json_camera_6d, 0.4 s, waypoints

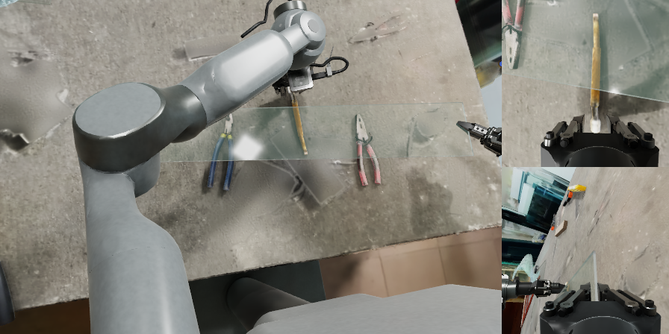R 490 -99 897, -80 -47 36, 31 18 93, 12. L 100 -180 934, 11 15 98, -97 21 7, 35. Camera 867, 16 -21 -96
{"right": {"position": [0.490, -0.099, 0.897], "rotation": [0.507, -0.862, -0.001, 0.308, 0.180, 0.934], "gripper": 0.012}, "left": {"position": [0.100, -0.180, 0.934], "rotation": [0.196, 0.965, -0.174, -0.975, 0.211, 0.073], "gripper": 0.035}}

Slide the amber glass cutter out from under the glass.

{"right": {"position": [0.488, -0.102, 0.883], "rotation": [0.504, -0.864, -0.005, 0.307, 0.173, 0.936], "gripper": 0.006}, "left": {"position": [0.100, -0.181, 0.934], "rotation": [0.196, 0.965, -0.172, -0.975, 0.210, 0.073], "gripper": 0.034}}
